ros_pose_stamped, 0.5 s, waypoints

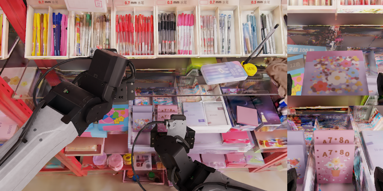R 294 -92 114, 92 -2 -40, -2 -100 1, 90. L 358 96 273, 77 3 -64, 3 -100 -1, 97. Camera 5 8 712, 57 -2 -82, -2 -100 1
right_pose: {position: {x: 0.2938, y: -0.0924, z: 0.1139}, orientation: {x: 0.836, y: -0.003, z: 0.549, w: 0.011}}
right_gripper: {position: 0.0897}
left_pose: {position: {x: 0.3584, y: 0.0960, z: 0.2730}, orientation: {x: -0.905, y: -0.012, z: -0.425, w: 0.010}}
left_gripper: {position: 0.0973}

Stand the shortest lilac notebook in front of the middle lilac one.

right_pose: {position: {x: 0.2925, y: -0.0942, z: 0.1112}, orientation: {x: 0.837, y: -0.005, z: 0.547, w: 0.013}}
right_gripper: {position: 0.0900}
left_pose: {position: {x: 0.3597, y: 0.0959, z: 0.2658}, orientation: {x: -0.906, y: -0.010, z: -0.423, w: 0.011}}
left_gripper: {position: 0.0982}
